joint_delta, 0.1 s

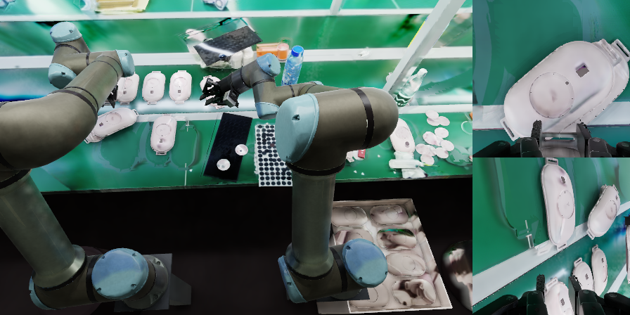R joints 98 -59 101 -154 -46 31, 620 110 128, 17 73 -66, 14 65 75, 26. L joints 94 -64 89 -116 -90 7, 627 487 112, 0 0 -100, 3 100 0, 37. Camera -101 28 948, 49 -3 -87, -4 -100 1

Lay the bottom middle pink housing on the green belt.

R500500500500500500499 L547588364549500535463
